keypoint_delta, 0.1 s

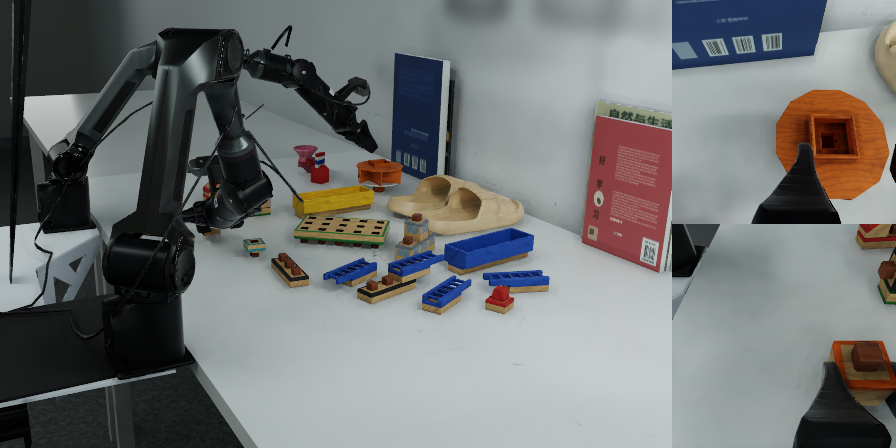R -219 415 1307, -37 49 79, 90 -1 43, 31. L 72 341 1648, 67 70 22, 31 1 -95, 54. Camera 451, 0 30 95, 100 -1 0

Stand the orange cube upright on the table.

R500509499528501512472502485 L500500500501500496498500504
